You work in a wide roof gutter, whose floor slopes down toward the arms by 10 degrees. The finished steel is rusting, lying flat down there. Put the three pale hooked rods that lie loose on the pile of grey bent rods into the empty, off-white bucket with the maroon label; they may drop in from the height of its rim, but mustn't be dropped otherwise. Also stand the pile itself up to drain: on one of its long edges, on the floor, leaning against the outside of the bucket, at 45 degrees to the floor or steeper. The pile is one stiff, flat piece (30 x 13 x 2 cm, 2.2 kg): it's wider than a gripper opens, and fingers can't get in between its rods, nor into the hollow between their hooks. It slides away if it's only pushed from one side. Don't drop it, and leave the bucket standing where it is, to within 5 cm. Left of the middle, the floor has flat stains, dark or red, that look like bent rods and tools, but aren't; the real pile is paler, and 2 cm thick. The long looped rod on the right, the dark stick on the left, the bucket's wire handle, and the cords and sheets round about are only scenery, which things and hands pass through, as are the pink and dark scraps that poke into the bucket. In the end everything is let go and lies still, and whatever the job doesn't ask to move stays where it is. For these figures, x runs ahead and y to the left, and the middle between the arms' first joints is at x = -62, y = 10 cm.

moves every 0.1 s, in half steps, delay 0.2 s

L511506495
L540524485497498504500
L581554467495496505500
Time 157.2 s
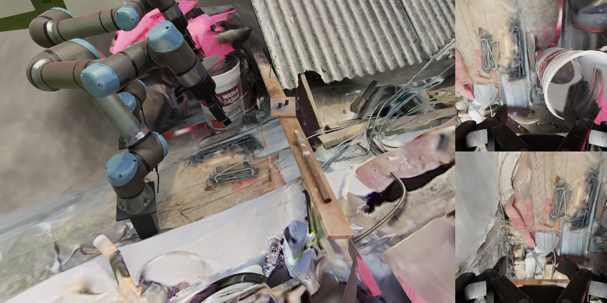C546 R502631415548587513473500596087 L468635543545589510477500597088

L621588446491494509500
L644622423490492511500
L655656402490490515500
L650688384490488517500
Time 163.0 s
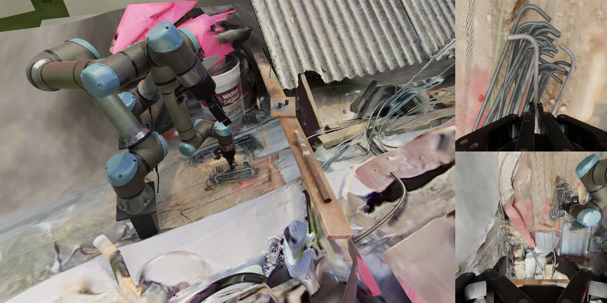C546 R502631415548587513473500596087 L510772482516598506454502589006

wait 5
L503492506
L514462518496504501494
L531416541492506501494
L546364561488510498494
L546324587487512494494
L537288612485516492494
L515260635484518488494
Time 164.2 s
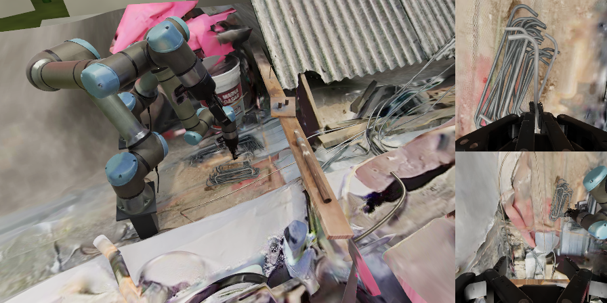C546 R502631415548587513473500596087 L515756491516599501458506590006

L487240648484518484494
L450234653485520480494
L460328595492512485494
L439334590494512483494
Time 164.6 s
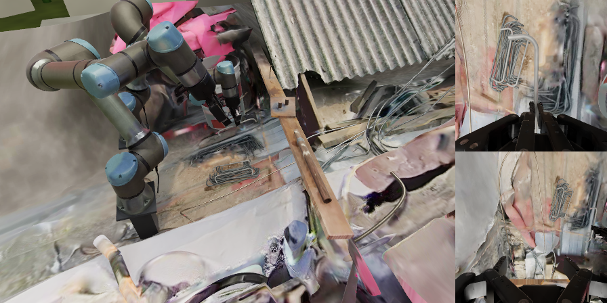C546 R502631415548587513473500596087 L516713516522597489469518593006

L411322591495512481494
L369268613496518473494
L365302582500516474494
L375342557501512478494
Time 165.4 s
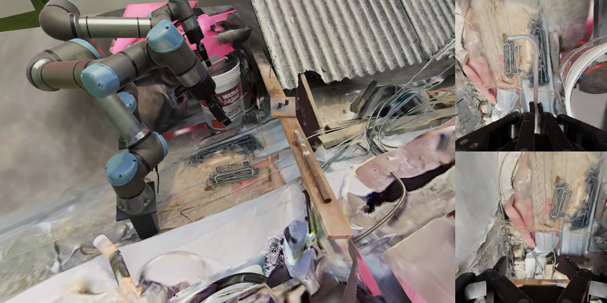C546 R502631415548587513473500596087 L479651545543588479491527596006

L500496500
hold
L500496500
L500496500
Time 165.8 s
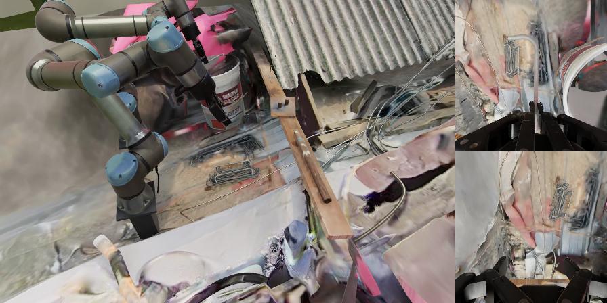C546 R502631415548587513473500596087 L478649546543588479492527596006

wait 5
L506506513502498500494
L523522554507496505494
L539550610511492512494
L546578662513490520494
L540602693515488522494
L526616706515488524494
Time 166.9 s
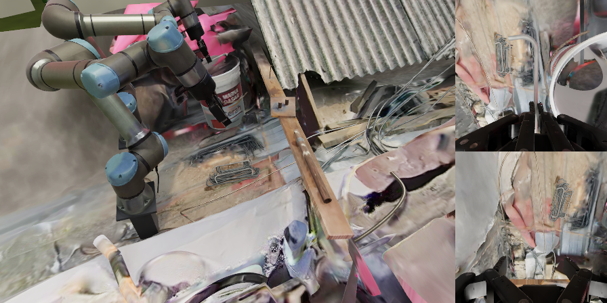C546 R502631415548587513473500596087 L483655558540590484488522597006

L505622697511490524494
L492608662505492521494
L487574607504496513494
L493534548501498506494
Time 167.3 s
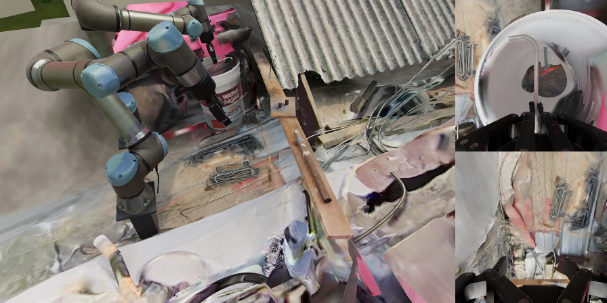C546 R502631415548587513473500596087 L487675594527596494479512597006

L498510512
hold
hold
hold
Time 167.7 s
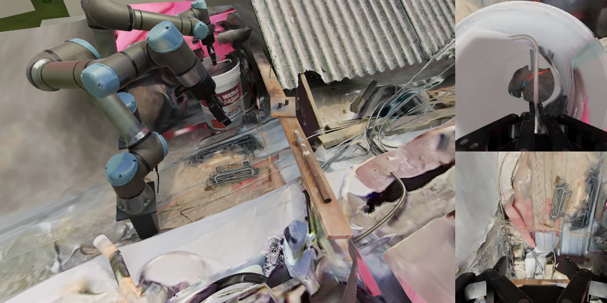C546 R502631415548587513473500596087 L486681603523597495477510597006

L500502500500500500540
L500498500500500500540
L498498500500500500540
L498500500500500500540
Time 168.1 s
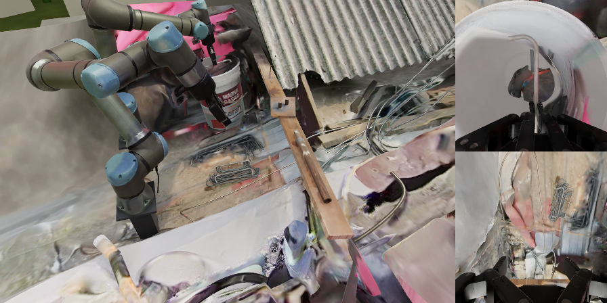C546 R502631415548587513473500596087 L486681603523597495477510597012

L500498500500500500540
L500498500500500500540
L498498500500500500530
L500500500500500500517
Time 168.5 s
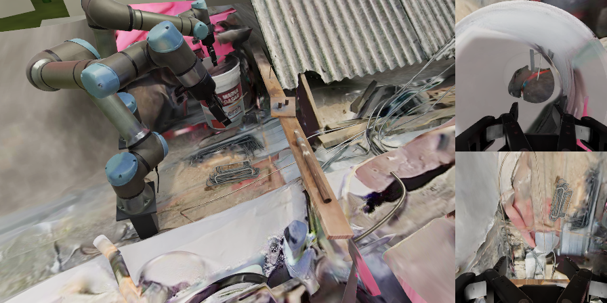C546 R502631415548587513473500596087 L486681604523597495477510597064

L500500500500500500505
hold
hold
hold
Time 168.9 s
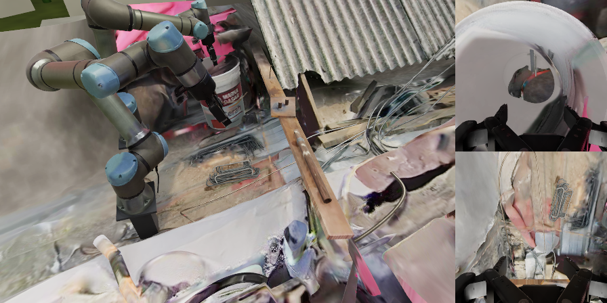C546 R502631415548587513473500596087 L485681604523597495477510597087

L502488484500500498500
L509458439499502492500
L511420378496506485500
L506390327491508479500
L490382299489510476500
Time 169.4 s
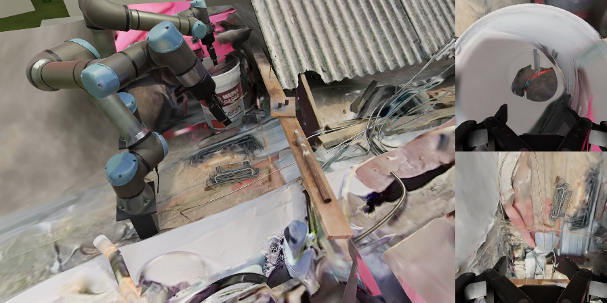C546 R502631415548587513473500596087 L486677597525597495478511597087

L470388294487510476500
L456406312487512478500
L454430352486510484500
L467458405489508488500
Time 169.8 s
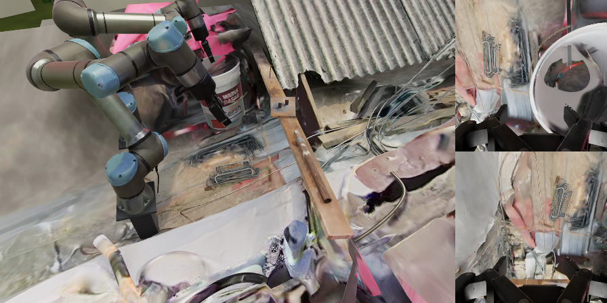C546 R502631415548587513473500596087 L483654557540590485487522597087

L484482457495502495500
L495496489
hold
hold
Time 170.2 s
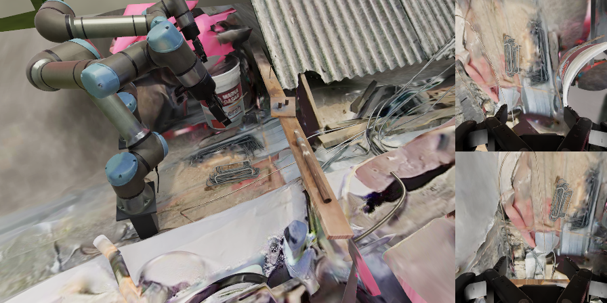C546 R502631415548587513473500596087 L478649545544588479492527596087

hold
L508510499500500502500
L535538493501500506500
L573582480503502510500
L608628463504502515500
L625668443505500519500
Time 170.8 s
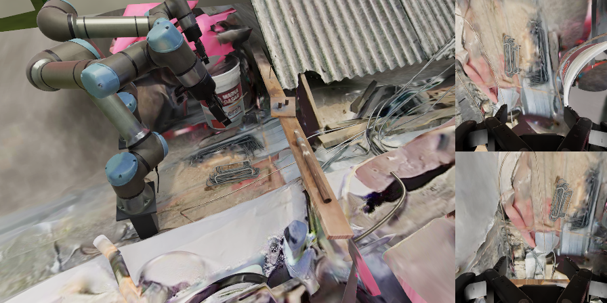C546 R502631415548587513473500596087 L482653545542589480491526596087

L630702419507500521500
L622732396511500522500
L600752377515502520500
L569764366518502519500
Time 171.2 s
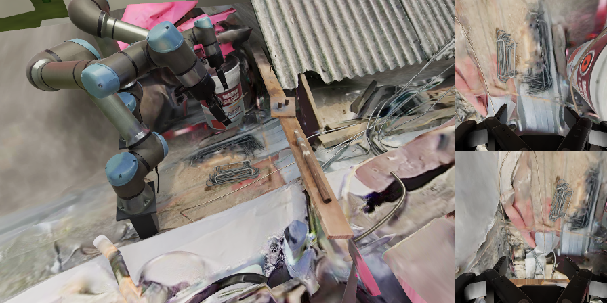C546 R502631415548587513473500596087 L508690531530594484489520597087

L535762364518502517500
L504750369518502513500
L480726384521502511500
L463696406519502507500
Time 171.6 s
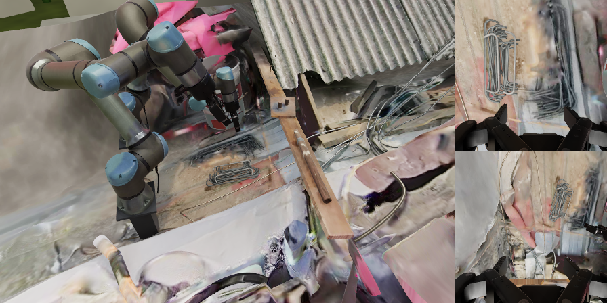C546 R502631415548587513473500596087 L517732509520598493488509599087

L458658427516502504500
L459616450512502502500
L472570472508500501500
L487530490
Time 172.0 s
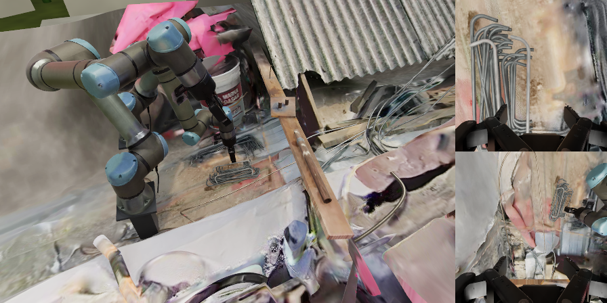C546 R502631415548587513473500596087 L510768491516599505490497599087

L496508497
hold
hold
hold
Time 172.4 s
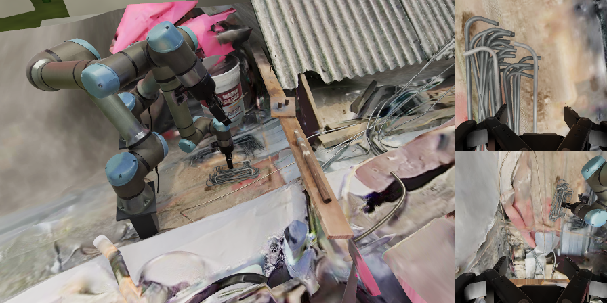C546 R502631415548587513473500596087 L508772490516598507489495599087

hold
L500502502500500500460
L500504502500500500460
L500506502500500500460
L498506500500500500460
L500504500500500500460
